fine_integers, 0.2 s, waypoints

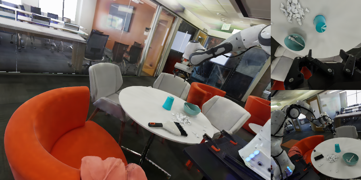R 711 -119 300, 17 -30 -94, 86 50 0, 88. Camera -75 892 558, 75 -56 -37, -48 -83 30
71058,-11911,30044,14084,24555,-2521,8760

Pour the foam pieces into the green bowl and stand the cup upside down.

71116,-11767,29932,14081,24569,-2522,8760
